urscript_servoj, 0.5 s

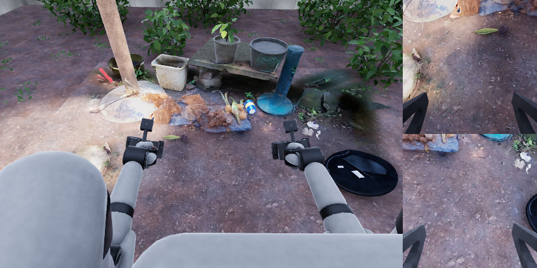R joints 6 15 1 -98 1 40 0, 590 -284 387, 75 -13 -65, 1 -98 20, 89. L joints 6 15 0 -98 1 40 0, 592 281 390, 75 12 -65, -1 -98 -20, 89. Torso joints 280. Base. Camera 66 60 1005, 69 0 -72, 0 -100 0
servoj([0.1047, 0.2576, 0.0088, -1.7069, 0.0155, 0.6913, 0.0045]) # right
rq_move(3) # right
servoj([0.1063, 0.2589, 0.0055, -1.7181, 0.0134, 0.6911, 0.0009]) # left
rq_move(3) # left
set_torso([0.280])
set_base([0.000, 0.000, 0.0000])

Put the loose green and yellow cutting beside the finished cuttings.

set_base([0.024, 0.002, 0.0227])
